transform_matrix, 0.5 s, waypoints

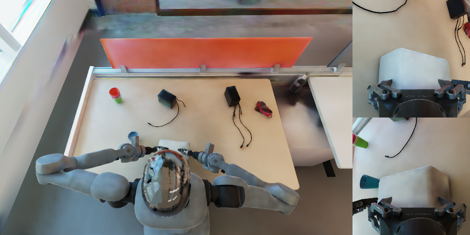R 297 -55 124, 40 57 -72, -7 -76 -65, 102. L 310 82 124, 28 -64 -71, -7 -76 65, 102. Camera -87 -39 1366, 46 3 -89, 1 -100 -2
right matrix: 0.914 -0.072 0.400 0.297 -0.311 -0.759 0.572 -0.055 0.262 -0.647 -0.716 0.124; gripper: 0.102
left matrix: 0.956 -0.073 0.283 0.310 0.132 -0.755 -0.642 0.082 0.260 0.651 -0.713 0.124; gripper: 0.102

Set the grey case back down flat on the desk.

right matrix: 0.930 -0.029 0.367 0.333 -0.274 -0.720 0.638 -0.041 0.246 -0.694 -0.677 0.168
left matrix: 0.961 -0.075 0.266 0.339 0.133 -0.720 -0.681 0.053 0.242 0.690 -0.682 0.166
